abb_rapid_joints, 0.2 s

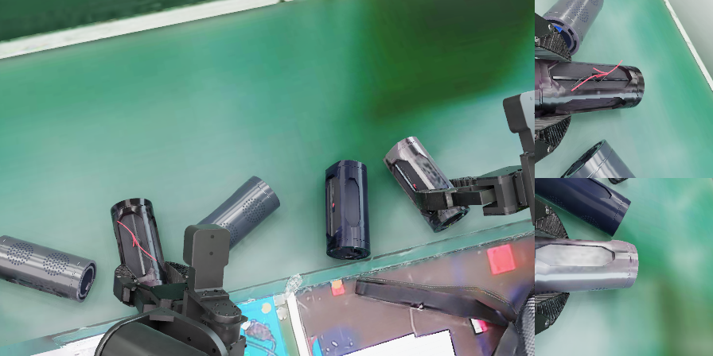R joints -21 -27 4 -53 -15 41 44, 475 -343 37, 43 48 -77, 20 -88 -43, 55. L joints -29 13 -67 -67 54 26 65, 472 106 44, 68 32 -65, -3 -88 -47, 61. Camera 156 15 976, 40 -12 -91, -28 -96 0
T_ROB_R: MoveAbsJ [-20.7,-27.2,3.9,-52.9,-15.4,41.2,44.3], vmax, fine, tool0;
T_ROB_R: g_MoveTo 55.1;
T_ROB_L: MoveAbsJ [-28.6,12.7,-67.4,-66.9,53.9,25.7,65.1], vmax, fine, tool0;
T_ROB_L: g_MoveTo 60.7;

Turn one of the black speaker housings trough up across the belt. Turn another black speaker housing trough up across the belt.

T_ROB_R: MoveAbsJ [-19.9,-27.0,3.9,-54.4,-15.4,41.2,42.6], vmax, fine, tool0;
T_ROB_R: g_MoveTo 41.7;
T_ROB_L: MoveAbsJ [-29.1,11.1,-68.0,-64.2,53.5,26.2,65.6], vmax, fine, tool0;
T_ROB_L: g_MoveTo 55.8;
